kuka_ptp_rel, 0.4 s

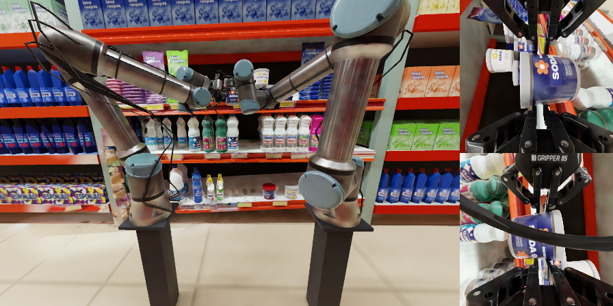R joints 133 -96 119 -188 -134 106, 423 -23 367, 98 -3 -19, 19 -10 98, 16. L joints 36 -109 128 -186 -68 -95, 476 83 371, 83 -52 -21, -18 11 -98, 15. Camera -559 14 277, 97 4 -25, 4 -100 -2

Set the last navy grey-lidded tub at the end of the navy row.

R: PTP_REL {A1 0.05, A2 -0.47, A3 -1.97, A4 2.46, A5 -0.06, A6 0.02}
R: GRIP(15.1)
L: PTP_REL {A1 -0.17, A2 -0.62, A3 -1.86, A4 2.45, A5 0.33, A6 -0.13}
L: GRIP(15.5)
